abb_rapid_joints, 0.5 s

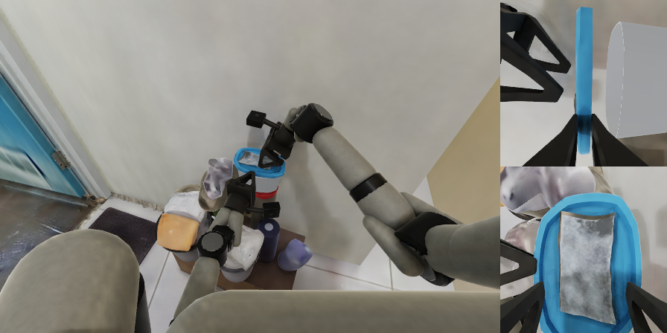R joints -19 6 -28 -98 -43 53 -78, 582 16 633, 15 47 -87, 95 -32 -1, 69. L joints 26 9 -11 -110 -96 -11 8, 534 56 603, 94 -35 0, 0 0 -100, 11. Torso joints 396. Base. Camera 65 62 1122, 70 0 -72, 0 -100 1
T_ROB_R: MoveAbsJ [-19.4,6.5,-27.7,-98.2,-43.4,53.1,-78.3], vmax, fine, tool0;
T_ROB_R: g_MoveTo 68.6;
T_ROB_L: MoveAbsJ [25.9,9.3,-11.1,-109.8,-95.5,-11.5,7.8], vmax, fine, tool0;
T_ROB_L: g_MoveTo 11.4;
Set_torso [396.2];
Set_base [0.0,0.0,0.0];

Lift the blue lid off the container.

T_ROB_R: MoveAbsJ [-19.7,6.7,-27.9,-96.8,-42.3,52.0,-77.0], vmax, fine, tool0;
T_ROB_R: g_MoveTo 67.7;
T_ROB_L: g_MoveTo 0.0;
Set_base [-0.1,0.1,0.0];
